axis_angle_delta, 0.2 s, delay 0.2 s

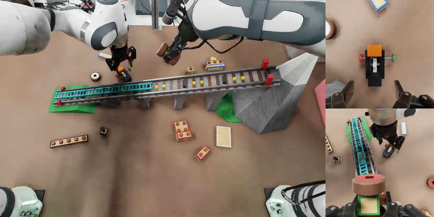R 494 -45 307, 5 45 -89, 94 -32 -11, 43. L 589 160 97, 0 0 -100, 59 -81 0, 70. Camera -1 -5 847, 45 -3 -89, 0 -100 3

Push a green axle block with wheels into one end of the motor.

right position: 0.0 0.0 0.0; rotation: -0.44 0.82 0.36 0.1; gripper: 0.3
left position: -0.2 0.2 -3.8; rotation: -0.94 0.34 -0.07 0.2; gripper: 7.0
